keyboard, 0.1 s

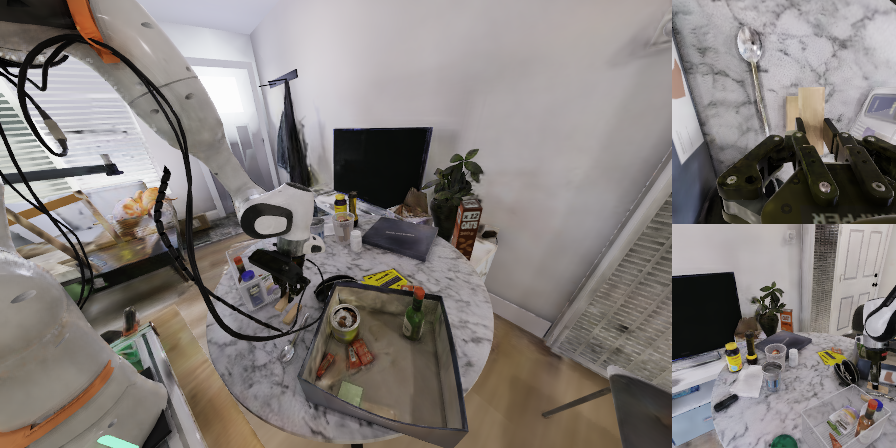R -187 472 433, -25 96 -12, -88 -17 45, 25. Camera 567, -4 47 88, 100 8 0

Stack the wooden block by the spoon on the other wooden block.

> w1 x25
